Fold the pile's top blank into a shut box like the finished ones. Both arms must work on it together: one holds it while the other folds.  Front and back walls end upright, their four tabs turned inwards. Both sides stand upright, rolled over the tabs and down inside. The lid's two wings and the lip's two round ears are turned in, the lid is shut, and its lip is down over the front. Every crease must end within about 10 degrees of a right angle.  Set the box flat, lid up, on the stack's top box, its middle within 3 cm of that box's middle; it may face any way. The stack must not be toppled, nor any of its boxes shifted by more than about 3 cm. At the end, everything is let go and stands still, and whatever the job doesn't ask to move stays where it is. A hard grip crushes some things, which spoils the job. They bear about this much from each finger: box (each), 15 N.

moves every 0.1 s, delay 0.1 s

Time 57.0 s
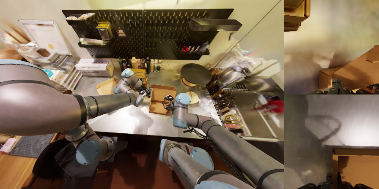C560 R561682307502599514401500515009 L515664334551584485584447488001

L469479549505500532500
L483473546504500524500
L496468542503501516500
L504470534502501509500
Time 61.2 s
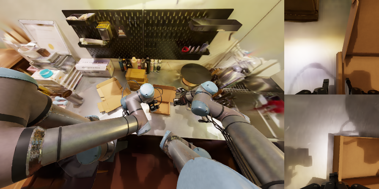C560 R573664316463593507408462512000 L515668312508597521599496485028

R542483558497499516500 L505550485505500504500
R529491542498499509500 L503545496503500503500
R517496527498500504500 L502539502
R509499515 L501527503501500501472
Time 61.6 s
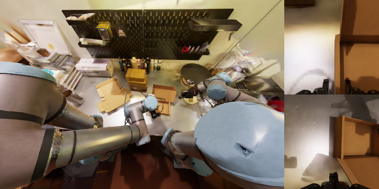C560 R582660329450587504414450512000 L516680309504597525599500485028

R505500507 L501517502500500500472
R502500503 L500510502500500500472
L500505501
L500503501500500500487
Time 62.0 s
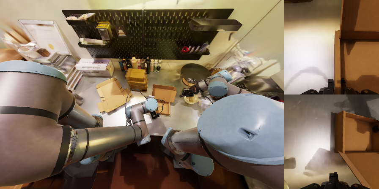C560 R583660331450587504414450513000 L517683309504597526599500485008

L499503500500500500492
L499502500500500501492
L499502499500500501492
L498502499
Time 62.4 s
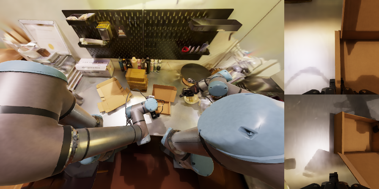C560 R583660330449586504415449513000 L517683309504596526599500485008

L498502499
L499502499
L499502499
L499502499
L499502499
L499502499
L499502499
L499502499
L499502499
L499502499
L499502499
L499502499
L499502499
L499502499
L499502499
L499502499
L499502499
L499502499
R495512492500499506500 L499502499
R489523484499498512500 L499502499
R486532490499498515500 L499502499
R485536498499499515500 L499502499
R481531506500499515500 L499502499
R478524511501500514500 L499502499
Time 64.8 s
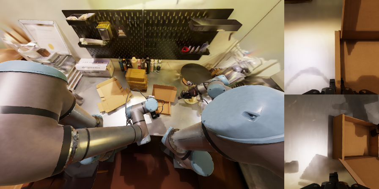C560 R579668329439579502422439512000 L517683309504596526599500485008

R478515510502500513500 L499502499
R478508507502500512500 L499502499
R483503503501500509500 L499502499
R488501501501500506500 L499502499
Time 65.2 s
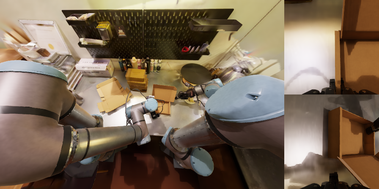C560 R575671331432573504428432511000 L517683309504596526599500485008

R489496495500500503500 L499502499
R489492490 L499502499
R486489486499500498500 L499502499
R483486484499500495500 L499502499
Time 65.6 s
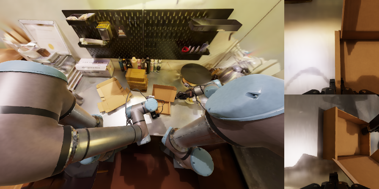C560 R572669329431572504429431511000 L517683309504596526599500485008

R480486485499500492500 L499502499
R478487486498500489500 L499502499
R480490489498500489500 L499502499
R482492492498500490500 L499502499
